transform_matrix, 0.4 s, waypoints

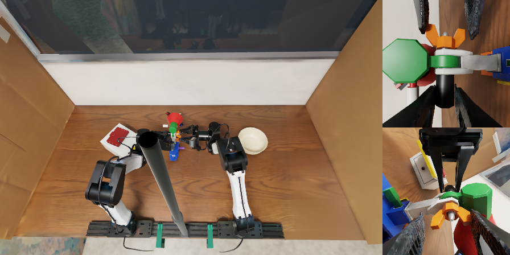R 448 25 129, 4 100 0, 42 -2 91, 55. L 447 110 137, 75 -50 -43, -47 4 -88, 20. Camera -91 -44 1017, 55 2 -83, 1 -100 -1
right matrix: -0.907 0.419 0.044 0.448 0.041 -0.015 0.999 0.025 0.419 0.908 -0.003 0.129; gripper: 0.055
left matrix: -0.457 -0.474 0.753 0.447 -0.864 0.035 -0.502 0.110 0.212 -0.880 -0.426 0.137; gripper: 0.020

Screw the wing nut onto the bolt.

right matrix: -0.912 0.407 0.043 0.451 0.039 -0.018 0.999 0.027 0.408 0.913 0.001 0.133
left matrix: -0.464 -0.473 0.749 0.447 -0.859 0.034 -0.511 0.109 0.216 -0.880 -0.422 0.137; gripper: 0.000
